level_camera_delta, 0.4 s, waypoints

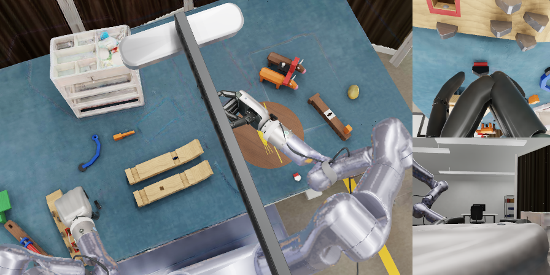R 23 1027 453, -88 -39 -27, -29 0 96, 53, tips -16 92 122, -32 130 144, -31 74 86, -43 74 67, -58 71 57. L -322 1225 257, 41 87 29, -57 0 82, 45, tips 23 91 123, 45 124 144, 34 77 77, 47 83 63, 62 81 51. Camera 1262, 0 94 35, 100 0 0

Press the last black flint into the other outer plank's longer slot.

R500500500500500500505i500500500m500500500 L512519507500501500507t500500499i500500500
